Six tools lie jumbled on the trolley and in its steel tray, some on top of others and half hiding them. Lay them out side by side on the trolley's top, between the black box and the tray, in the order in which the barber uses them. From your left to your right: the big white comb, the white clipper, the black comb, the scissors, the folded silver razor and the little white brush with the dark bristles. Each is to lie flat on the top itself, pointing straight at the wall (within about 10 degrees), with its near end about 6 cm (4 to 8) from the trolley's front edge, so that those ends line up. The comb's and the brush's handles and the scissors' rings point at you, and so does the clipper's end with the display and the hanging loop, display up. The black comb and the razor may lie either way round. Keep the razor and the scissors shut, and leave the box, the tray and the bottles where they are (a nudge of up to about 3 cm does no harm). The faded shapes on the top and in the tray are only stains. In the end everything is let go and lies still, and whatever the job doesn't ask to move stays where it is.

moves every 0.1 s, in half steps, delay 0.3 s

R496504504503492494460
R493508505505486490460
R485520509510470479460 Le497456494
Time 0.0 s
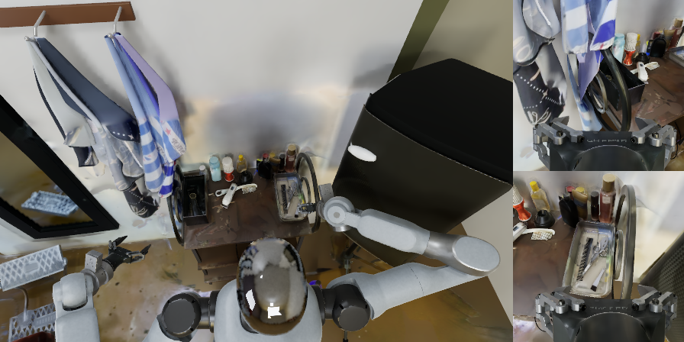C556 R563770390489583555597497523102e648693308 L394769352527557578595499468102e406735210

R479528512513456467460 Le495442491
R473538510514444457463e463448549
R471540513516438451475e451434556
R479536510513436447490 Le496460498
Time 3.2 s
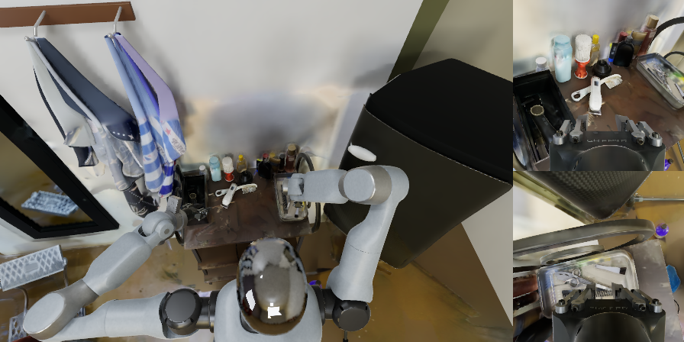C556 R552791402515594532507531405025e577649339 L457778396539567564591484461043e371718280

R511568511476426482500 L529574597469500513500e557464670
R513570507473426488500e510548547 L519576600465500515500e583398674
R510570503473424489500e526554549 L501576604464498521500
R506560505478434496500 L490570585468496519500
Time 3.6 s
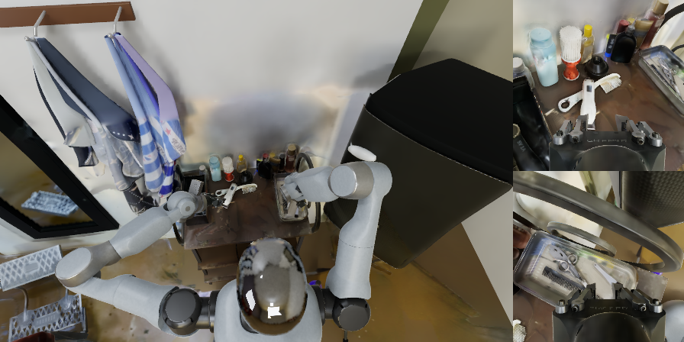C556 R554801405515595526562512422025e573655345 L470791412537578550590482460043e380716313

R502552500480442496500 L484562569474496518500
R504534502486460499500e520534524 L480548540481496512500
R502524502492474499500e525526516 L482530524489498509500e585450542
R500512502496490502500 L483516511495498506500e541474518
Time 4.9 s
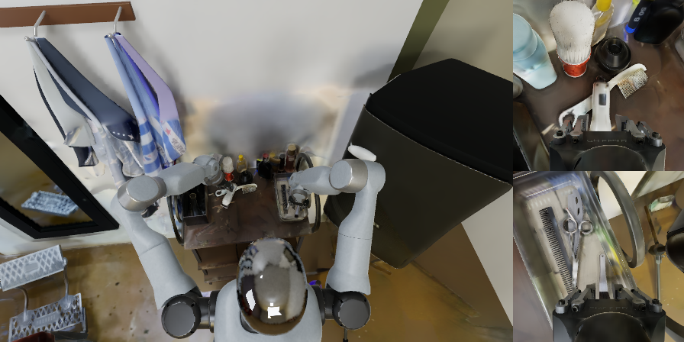C556 R556816406508599513596496473025e577667356 L472809429524594524592485465043e414688348

hold
R500506500
R502510500
R502512500
R504510502
R504510502
R504510502
R502512500
R502512500
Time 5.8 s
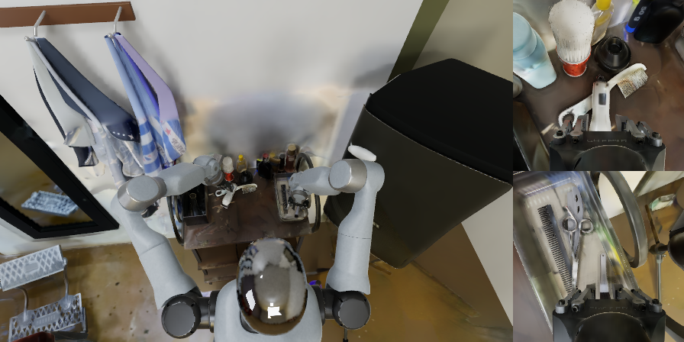C556 R556818406508599513596496473025e577668357 L472809429524594524592485465043e414688348

R502510500
R504510502
R504512502
R502512500
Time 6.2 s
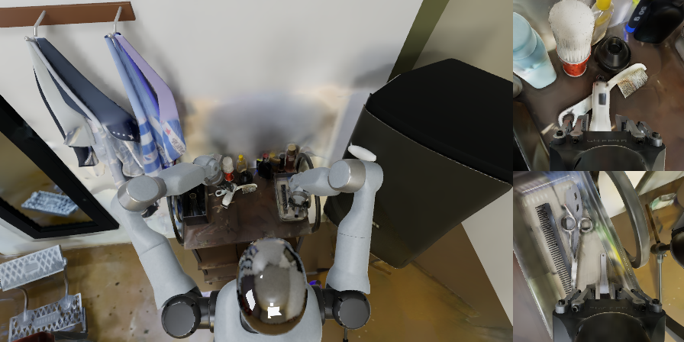C556 R556820406508599512596496473025e577670358 L472809429524594524592485465043e414688348

R502512500
R500500500
R500500500
hold
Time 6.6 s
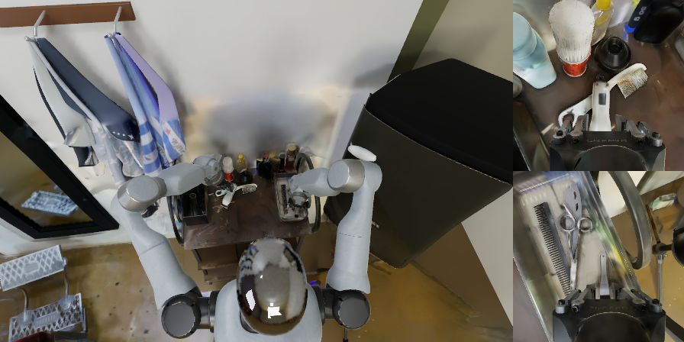C556 R556821406508599513596496473024e577670358 L472809429524594524592485465043e414688348

hold
R500502500500500500476
R500502500500500500476
R500500500500500500485
R500500500500500500488
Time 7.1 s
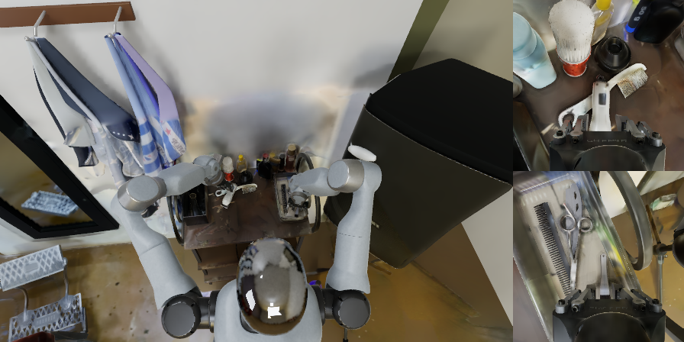C556 R556821406508599513596496473015e576671358 L472809429524594524592485465043e414688348

R500500500500500500488
R500500500500500500488
R502492500
R502486500
R502468500
R502454500
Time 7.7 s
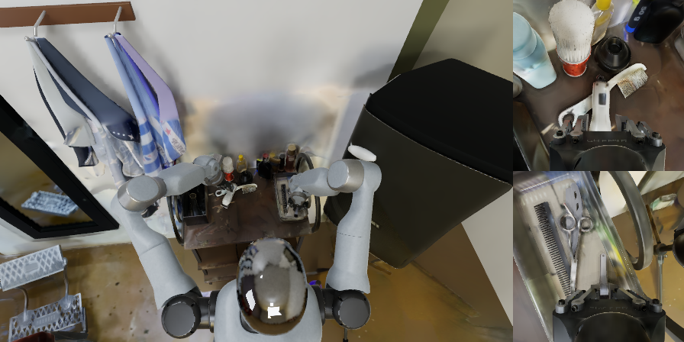C556 R556821406508599513596496473013e576670358 L472809429524594524592485465043e414688348

R500442502
R498438502
R498450504
R498466504
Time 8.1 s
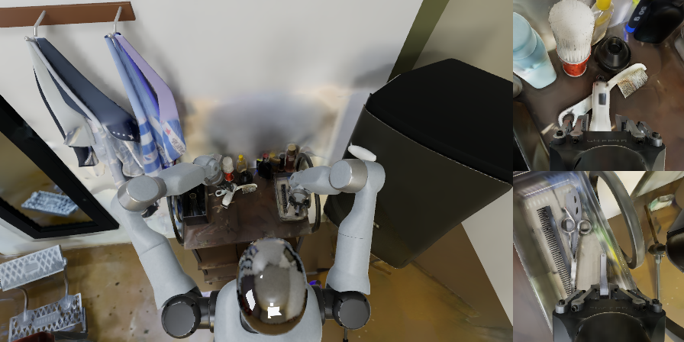C556 R557813406508599512596495473013e577666355 L472809429524594524592485465043e414688348

R498484500e517494491
R498492500e516500497
hold
hold
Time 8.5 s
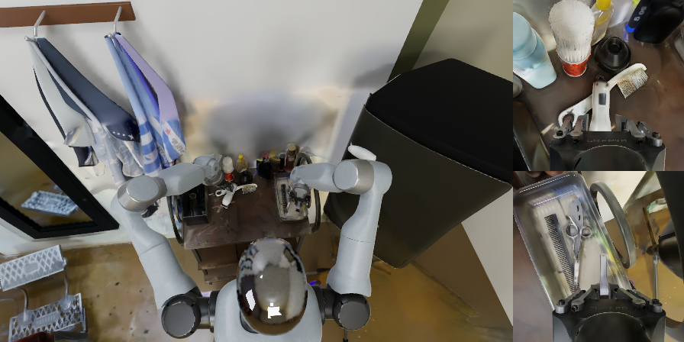C556 R557806406508599513596495473013e578661351 L472809429524594524592485465043e414688348

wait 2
R494498497502508502490 L502506500500498500500
R490496497504516502490 L504512500
R478492494507530507490 L504524500500498500500e531486513
R468490495509544511490 L504530500e541484516
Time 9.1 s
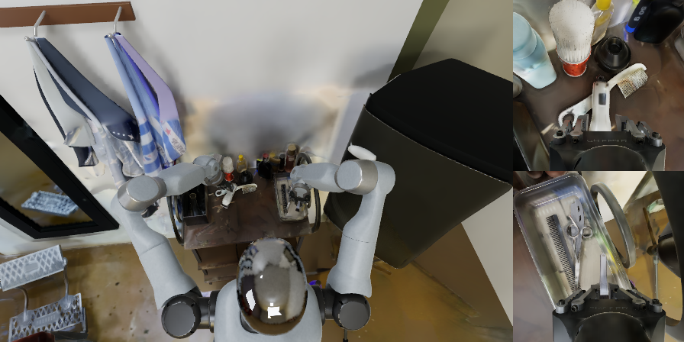C556 R556806406508599513595496470013e580661351 L472809430524594525593485465043e415687349

R459488488511556513490e534506497 L496530502
R455484490513564515490e544512498 L494528503
R445488481510566521490 L498522502
R447488483510566521490 L498512500e531484509
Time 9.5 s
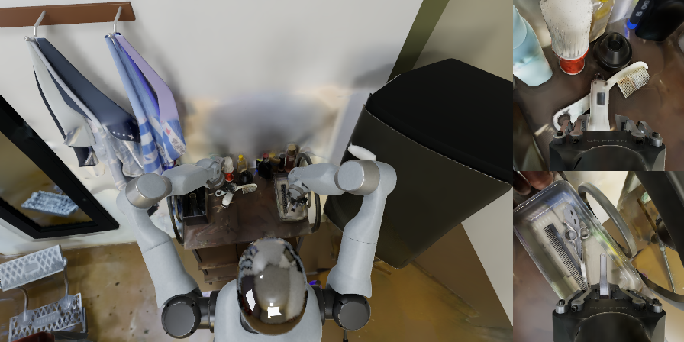C556 R551804405507598518581505442013e582661350 L473815429524594525593485466043e419686351

R451490486508566523490 L500504502e537474507
R451490486508566525490 L496498504
R457492486504566526490 L494498503500498500460
R459494484499564528490e524516504 L498498504500498500460
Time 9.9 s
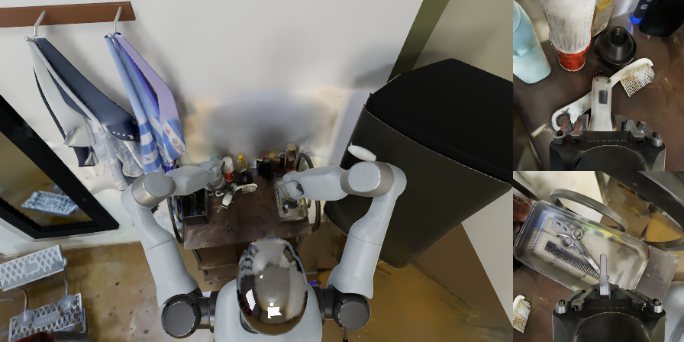C556 R540802403502597524541521411013e590664350 L473818429524594525593485466043e422686353

R467494489497564530490e514506499 L498498502500500500465e528482505
R474492494497562528490 L498498502500500500465e534478505
R474492496495564530490 L498498504500500502465
R473498489493564532490e499492494
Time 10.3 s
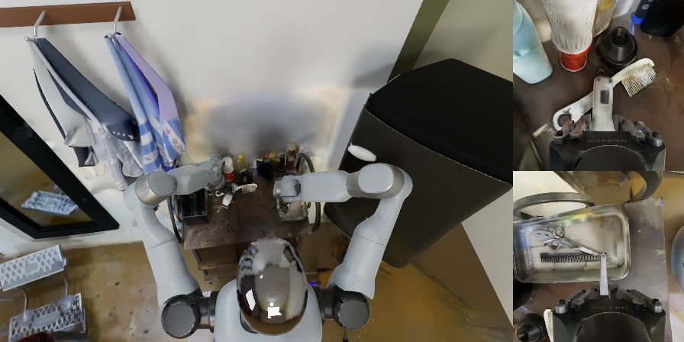C556 R531800400495597525488524404013e596669351 L473818429524594525593485467035e425685353

R473502491488562525490e470476497 L502490500
R486504499484562517490 L502480498
R488514505479562508490 L502460500
R488528501472560501490e439508529 L500446500e516454483
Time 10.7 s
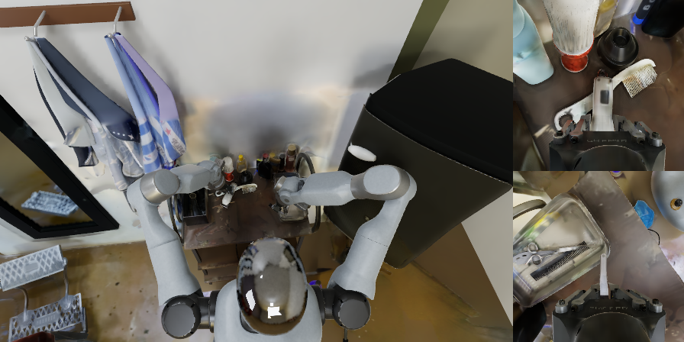C556 R524800398486596523441510420013e597670352 L472817430523594525593485467035e428682353

R485534507468560493490e416516537 L500448502e520456484
R495538512467560485490 L498460500
R495546512471552483490 L498480496
R497550514477546484490e446564543 L500492498
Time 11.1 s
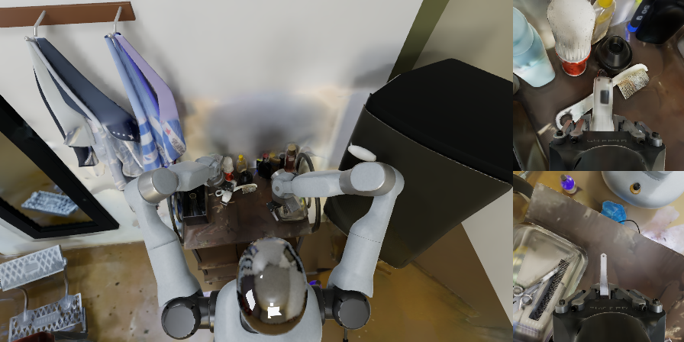C556 R521804397491599508411496454013e587672356 L473808430524594525593485467035e428677351

R499554510485532487490e478574540
R493554507491520493490
R492544503496508498490 Le520488502
R498534504e517550516 Le522488502
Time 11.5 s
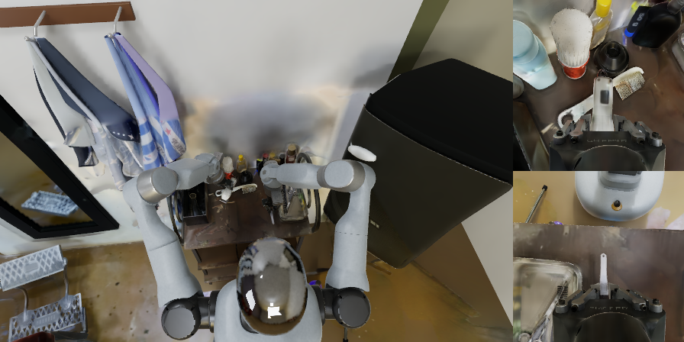C556 R521814399502600491401501486013e576680363 L473806430523594525593486467035e429674350

R502522502e533548513
R496512498
R496504502
Re508512503
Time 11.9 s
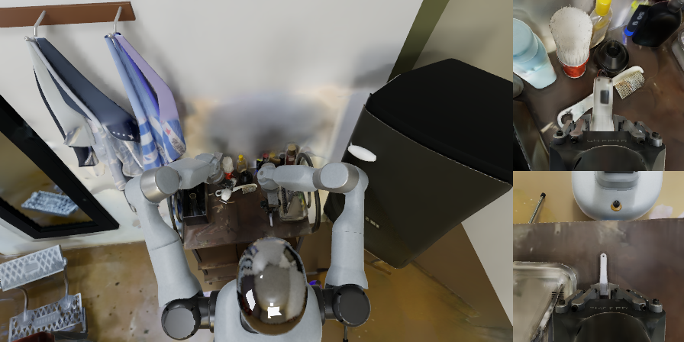C556 R520821399504599489401503489013e576689367 L473806429523594524593485467035e431673350

Re508510503
hold
hold
hold
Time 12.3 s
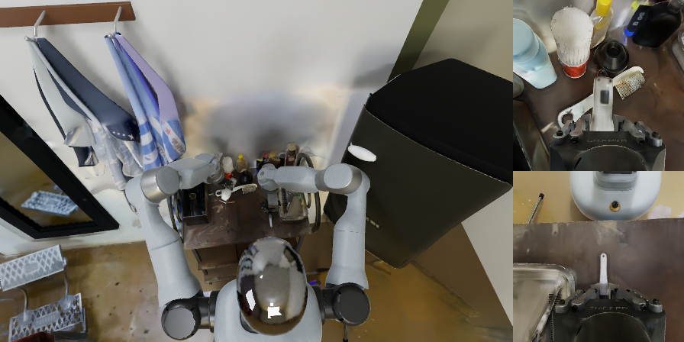C556 R520821399503599489401502489013e579692368 L472806430523594524593485467035e431673350

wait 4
R502500500498500500514
R502500500498500500511
R500500500500500500509
hold
hold
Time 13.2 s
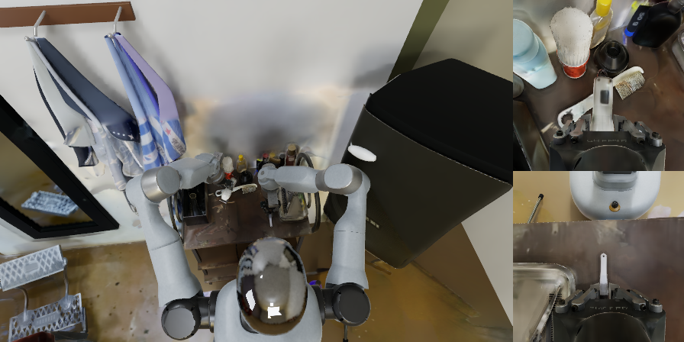C556 R520822400503599489401502489022e579693368 L473806430523594524593485467035e432673350

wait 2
R500488500504500500500 L500502496502506502490
R500480500506500501500 L501502494501514506490
R500462504514496501500e537484489 L501504484499532514490
R499452506520490504500e548478484 L502504478498544520490
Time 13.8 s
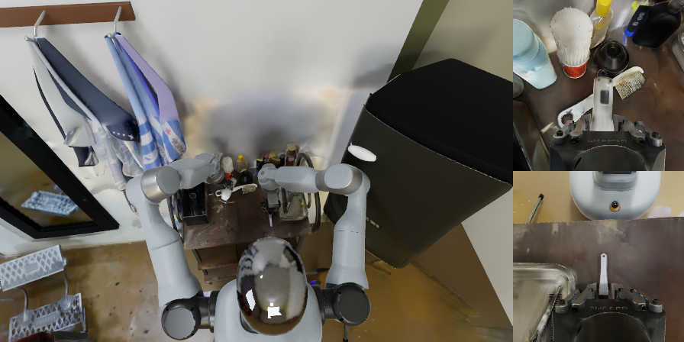C556 R520821399503599490401502489023e580692367 L472806430523594525593486465035e432673350

R496452502524476504500 L500504476498556524490
R498456502528462501500 L501504470496564526490
R500472500526448496500 L501504472494566524490
R504486502527440492500e523486488 L502502474492568521490
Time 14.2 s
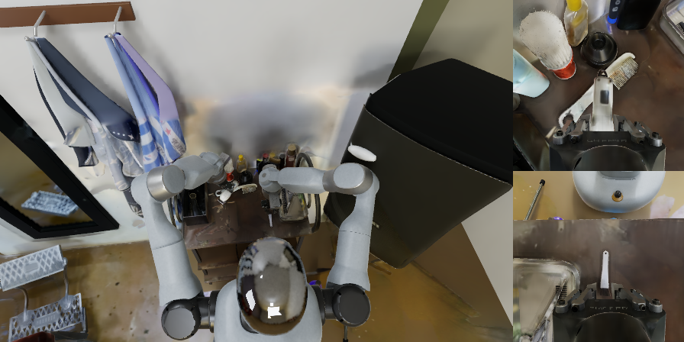C556 R521813401502600504402503481023e586688365 L473807425518597518578497438035e438672351

R512494503521436488500e519490490 L500502474492570517490
R514494501517434486500 L502504474493570511490
R523490512514434481500 L499504472491570509490e487514507
R529492511510434479500e494458481 L501504472489570507490e473520510
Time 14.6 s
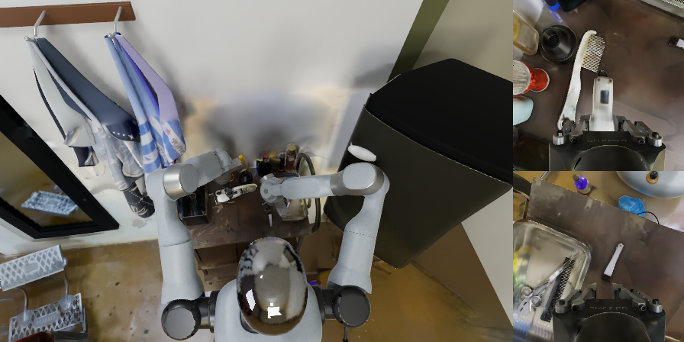C556 R521809402501597524419515443023e590682362 L474807419508599506537502407035e446671352

R533488517508436479500e480444476 L511506473488570503490
R539486518508434475500 L511506473488572503490
R540486522504436474500 L507504472488572501490e477524510
R542488520498436476500e463440470 L501504472486570501490e459532510
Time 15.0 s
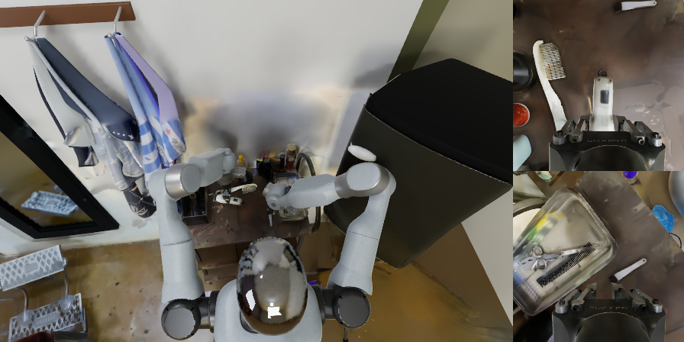C556 R526808404500594533459530414023e591677359 L474808413503600495485496401035e446673353

R549484531494438477500e455436470 L509504471484568497490
R559482539490436475500 L512504473486570495490
R554488541484438478500 L504502474486570495490e473526508
R551494541482438482500e500502502 L505502472484570495490e459536510
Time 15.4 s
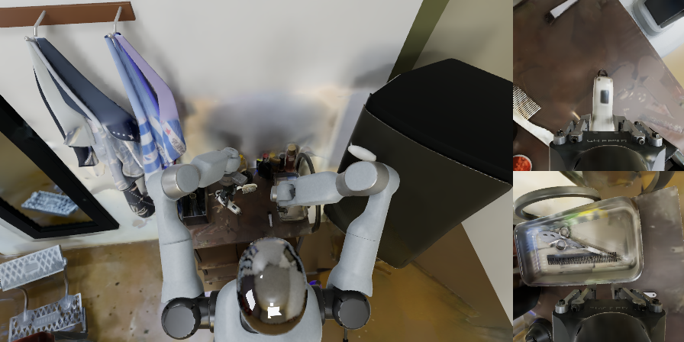C556 R534806407499595532510532406023e586668354 L475808407498599485437487423035e443677355

R539504536481436486500e511522515 L508512475485562491490
R526518524479438490500 L510520481489554491490
R513532513479436492500 L503532486493536493490e471550513
R507538511480436494500 L505540488494522495490e465562515
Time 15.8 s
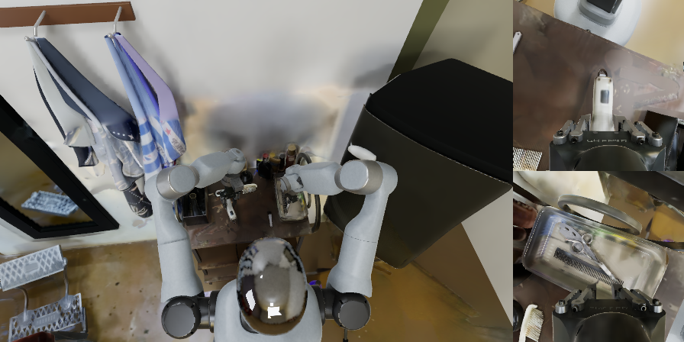C556 R544805412499598518558515420023e582665353 L476809402492597477407484466035e439683357

R504538504482444498500e509558533 L505540490496510498490
R503532506484452499500e515558530 L506532497
R497522506490468503500 L504520500e482536504
R495514508494480503500 L502514500e476536504
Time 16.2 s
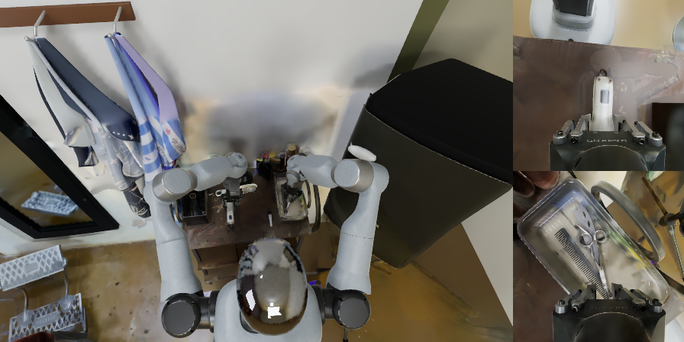C556 R547811414499600502589501454023e582673359 L476816400490596475402485485035e434691359

R498506504496490502500 L504506500
R498502504
hold
hold
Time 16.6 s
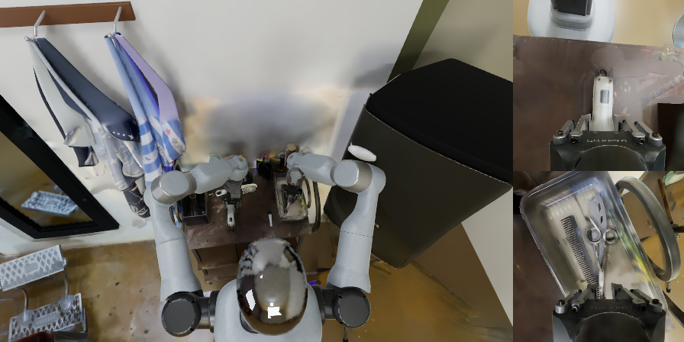C556 R547814414498600496595500469023e583679362 L476818400489596475402485485035e433696360

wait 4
L500500498500500500514
L500500498500500500511
L500500498498500500509
hold
hold
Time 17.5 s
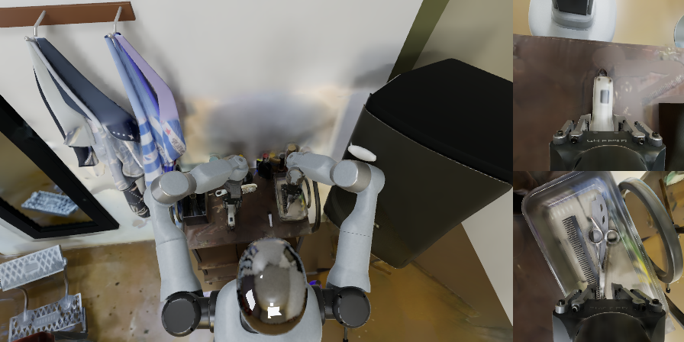C556 R547814415498600495595500470023e583680362 L476818400490596475402486485043e432696360

hold
hold
R501504506500500500496 L500492498504500500500
R501508512 L500482500506500501500
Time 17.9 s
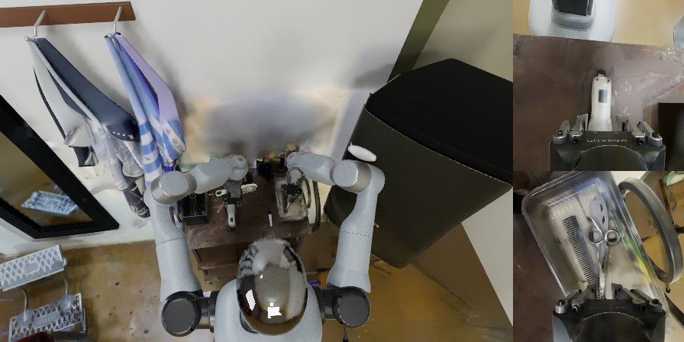C556 R547814415498600495595500470023e583680362 L476818400490596475402486485045e432695359

R501520512 L498466504516504499500
R501528508e509528511 L497458506524506498500e448466471
R500524504e511524509 L500462502533514491500e426468457
R500516502 L502474500541522488500
R502506502 L498490502539534490500
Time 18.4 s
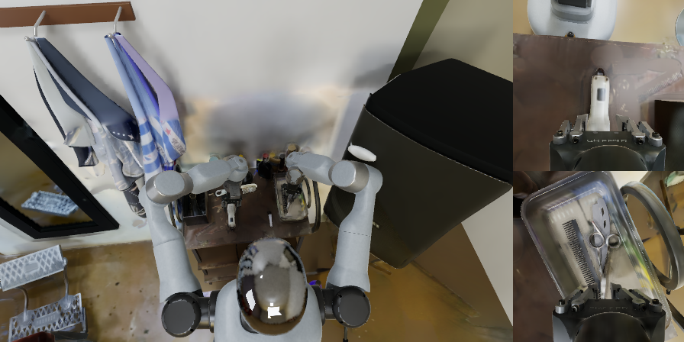C556 R547818417499600496596500470020e583683364 L475813402489598486402487485045e426691356

L502504504535546491500
R500500500502502500480 L497508514526554500500
R500500500502502500480 L496504520517558508500
R500498500500502500489 L499496534509562513500
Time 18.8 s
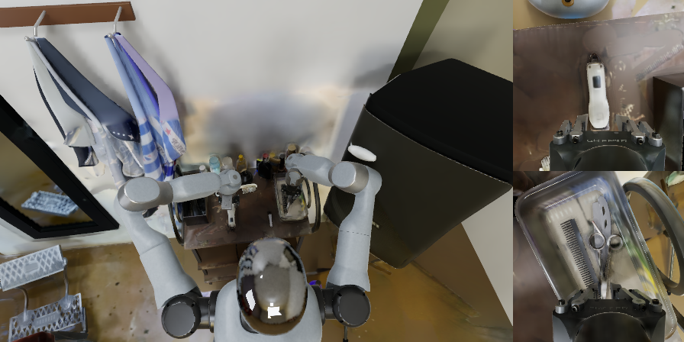C556 R547820417499600495595500470020e583685365 L475810406498598518400496506045e413687348

R502498502500502500492 L492494539504564518500
R502498502500500500492 L491488549504564520500
R500500502500500500492 L491490549504564522500e543460510
R500492502 L491494555502558520500e561450516
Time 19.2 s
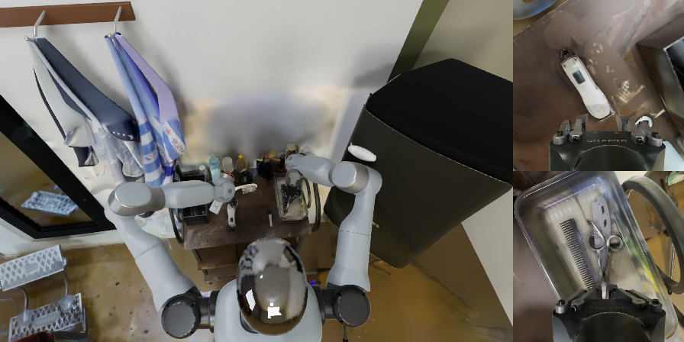C556 R547820417499600496595500469009e583685365 L475810412500596527415486551045e411687346

R500486502e512496495 L488494563498556518500
R500470500e515486491 L483506575491546511500
R498458500 L487516581485538507500e591494538
R496444500 L485524575484524503500e589514542
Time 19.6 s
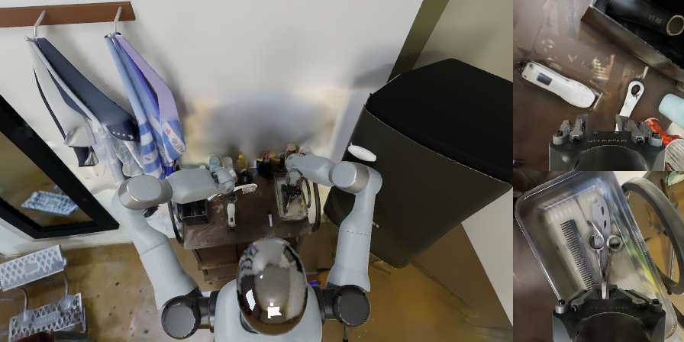C556 R547818417499600496595500469009e584684364 L475809421500596527450477583045e421682350

R498440500 L482524569486516503500
R498454500 L484522545490508499500
R498470500 L492514525494506499500
R498488498e512500497 L493506511
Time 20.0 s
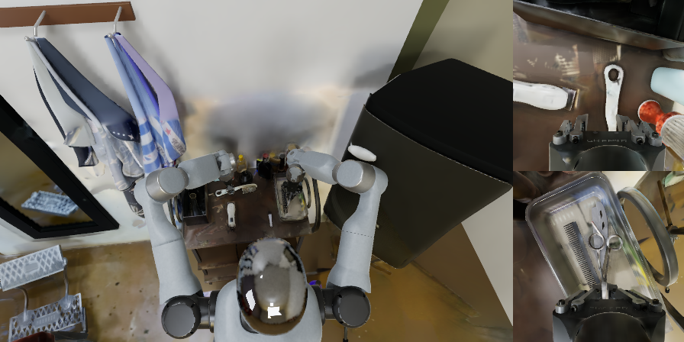C556 R547809417499600496595500469009e586680362 L474814433503599513470488595045e433684356

R498496498e512504499 L497502508
R496502498 L496500504
R498502496
R498502496
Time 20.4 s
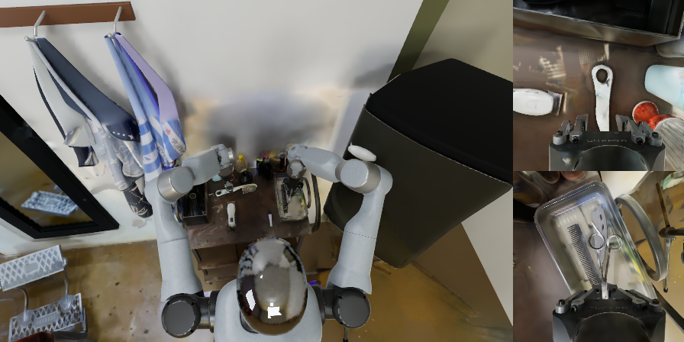C556 R547805417499600496595500469009e587678360 L473816436504599511472491596045e437688359

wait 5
R494496495502508500492 L500506502
R491492493504516500492 L500514502500498500500
R479478484506534503492 L502524502
R470470477510548503492 L502530502
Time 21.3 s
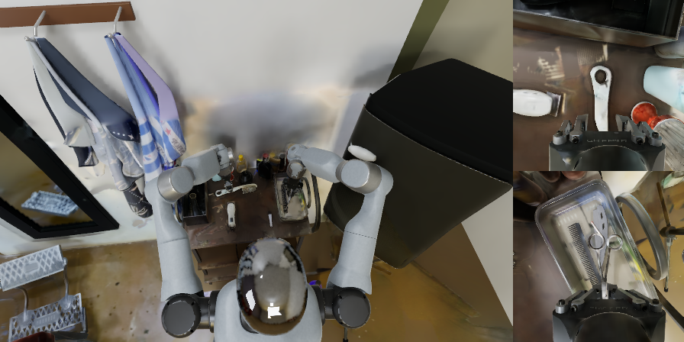C556 R546805416498600496594500467009e588677360 L473816436504599511473491596045e437689359

R461462468512560505492 L502524500
R455458462511568509492 L502514500e490518503
R455458462511570511492e529468468 L504504502e488514501
R453460462511570513492
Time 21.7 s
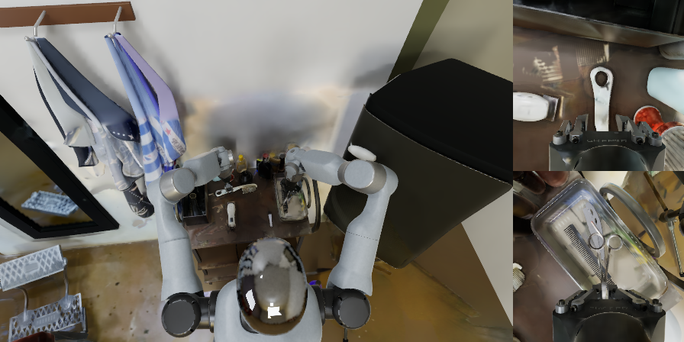C556 R540801412496600503577505436009e590672356 L472822436503599510472491596045e437692360

R451472467507568517492 L502500500500498500460
R450482473502568518492 L500500500500498500460
R453502488496568522492 L502500500500500500466
R451518491492568523492e495516514 L502500500500500498469
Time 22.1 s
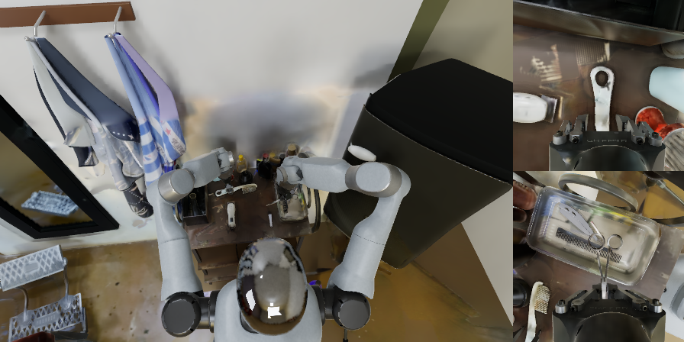C556 R530794405491599514532516407009e595668352 L472822436503599511472491595034e436694360

R454526502490568525492e478510516 L502500500500500500469
R459526510490568521492 L500500500500500500469
R461530510486568523492 L500490500e490500497
R455530506484566525492e474514520 L500480500e488494495
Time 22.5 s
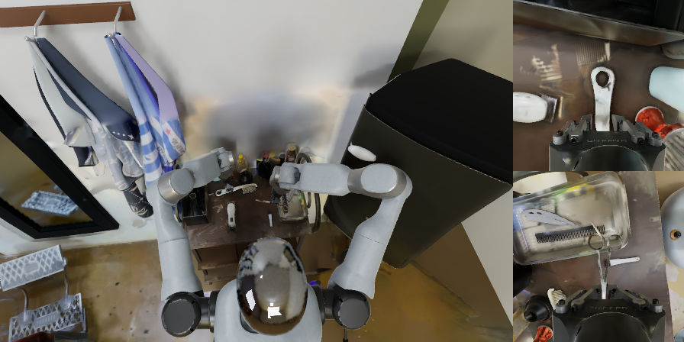C556 R518795403481597516479512403009e597673354 L473822436504599511472491595032e436694360

R457528510482568518492e448498517 L502460500
R467530515481566508492 L502442500
R465532515480566498492 L500444504
R463534511477566490492 L498456502
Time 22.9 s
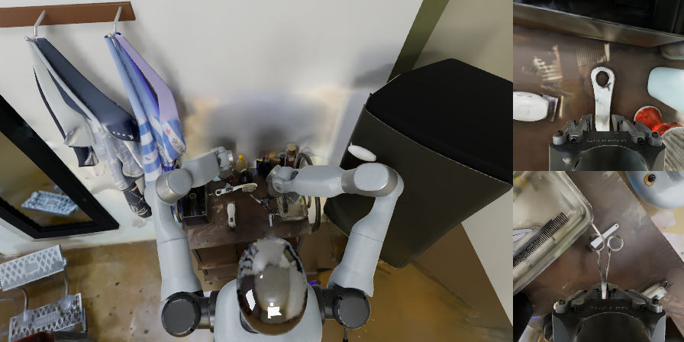C556 R508801405474595515433493426009e592677358 L473819436503599510472491595032e435692359

R461534510479558486492 L498478498
R470540515483552484492e431554532 L498490500
R481548514491536487492e461568531
R481552508495524493492
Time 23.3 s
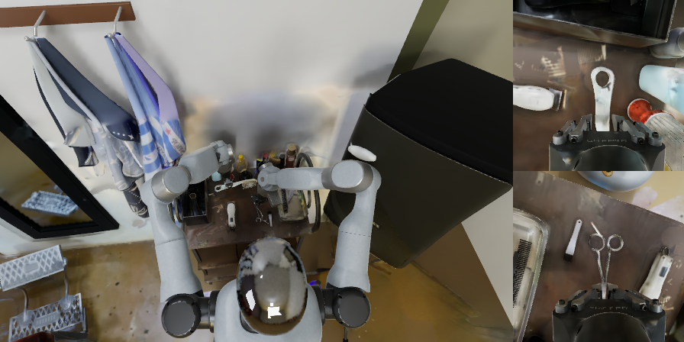C556 R501808406484598508406488467009e578681363 L473810436504599511472491595032e434687358

R490544503496512496492
R496536504e509552515
R503522506e527550512
R498512500
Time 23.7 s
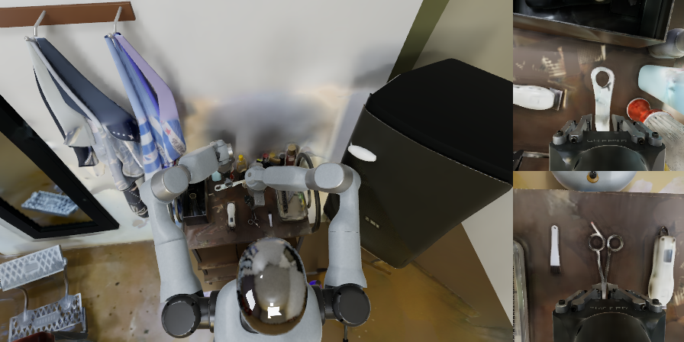C556 R498817408492600505401493486009e571691368 L473810436504599511472491595032e434687357

R498502504
R502500504e508510501
R502500504e508508501
hold
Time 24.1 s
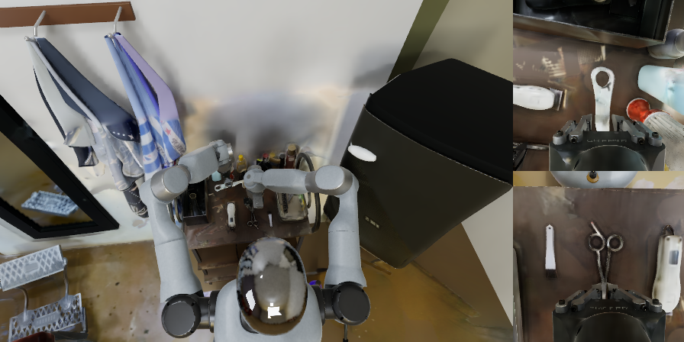C556 R498821408493600505401493486009e573698370 L473810436504599511472491595032e434687357

hold
hold
R502498502500502500514
R502500502500502500511
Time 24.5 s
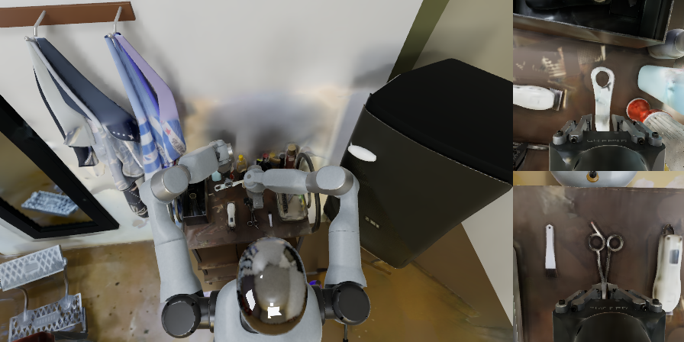C556 R498821408493600505401493486009e573699370 L473810436504599511472491595032e434687357

R500500502500500500508
R500500500
hold
hold
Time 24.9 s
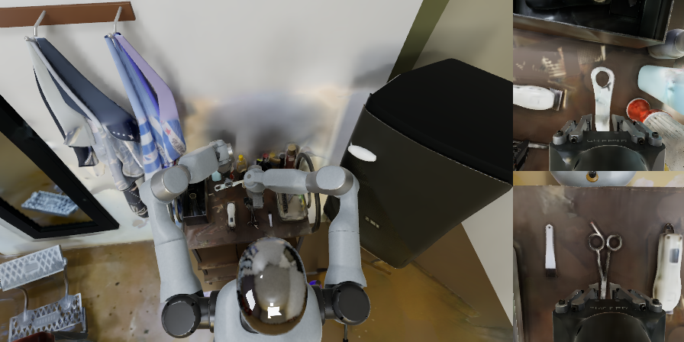C556 R498821408493600505401493487018e573699370 L473810436504599511472491595032e434687357

hold
R500492498 L497500490502498500490
R500482498 L494498477506498501490
R506464503502496500500 L492498457506490499490
R511452507504492500500e541494494 L493498441506482497490
R535450517506484501517e563494490 L490500433505466492490e457466466
